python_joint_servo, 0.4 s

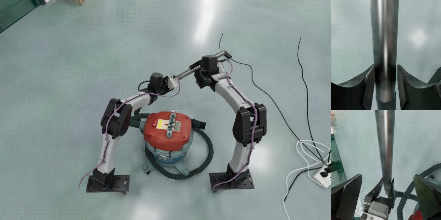R joints 15 110 95 -21 8 71, 533 -154 543, 82 8 -57, -48 -47 -75, 86. L joints -29 131 96 7 5 43, 559 12 419, 73 -50 -46, -68 -46 -57, 35. Camera -155 14 1260, 53 0 -85, -2 -100 -1
right.servo_j([0.266, 1.914, 1.662, -0.365, 0.140, 1.236])
right.gripper.move(0.086)
left.servo_j([-0.503, 2.287, 1.673, 0.127, 0.082, 0.745])
left.gripper.move(0.035)

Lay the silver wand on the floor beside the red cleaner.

right.servo_j([0.265, 1.919, 1.665, -0.377, 0.137, 1.235])
right.gripper.move(0.087)
left.servo_j([-0.504, 2.295, 1.674, 0.146, 0.074, 0.745])
left.gripper.move(0.000)
